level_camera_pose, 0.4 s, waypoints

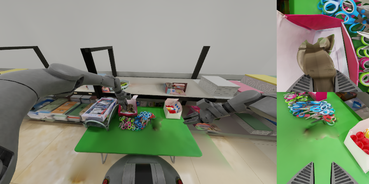R 356 499 378, -50 82 29, 51 0 86, 33. L -126 591 607, 19 97 15, -12 17 -98, 42. Base. Camera 658, 0 54 84, 100 0 0
R589625344450582529551500586033 L468648402519597515488517402042 B500500500

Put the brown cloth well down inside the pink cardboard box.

R589625344450582529551500586034 L470649402520597515487518403000
